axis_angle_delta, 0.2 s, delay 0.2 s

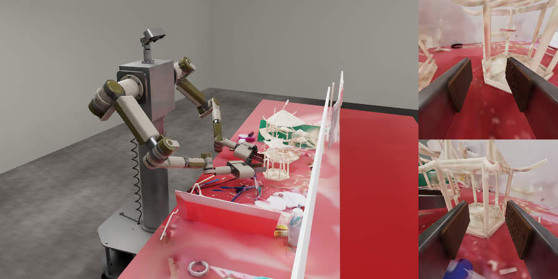R 601 52 75, 74 67 -9, 67 -74 1, 41. L 594 200 58, 96 -12 -24, -14 -99 -3, 39. Camera 938 -1679 866, -32 88 -34, 94 34 0

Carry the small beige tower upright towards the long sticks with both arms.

right position: 2.6 2.5 -0.2; rotation: 0.00 -0.76 -0.65 0.3; gripper: 4.0
left position: 3.6 -0.5 -0.8; rotation: -1.00 0.01 -0.07 0.1; gripper: 4.0
